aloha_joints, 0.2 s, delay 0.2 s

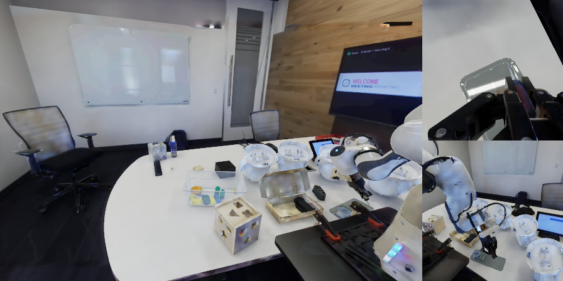R joints -84 54 42 -130 -114 114 -26, 317 -383 81, -20 -62 -76, -95 31 -1, 14. Camera -150 634 655, 89 -29 -35, -29 -96 3
[-1.471, 0.948, 0.733, -2.261, -1.995, 1.981, -0.454, 0.15]

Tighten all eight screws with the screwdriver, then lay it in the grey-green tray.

[-1.407, 1.028, 0.701, -2.211, -2.012, 1.954, -0.414, 0.00]
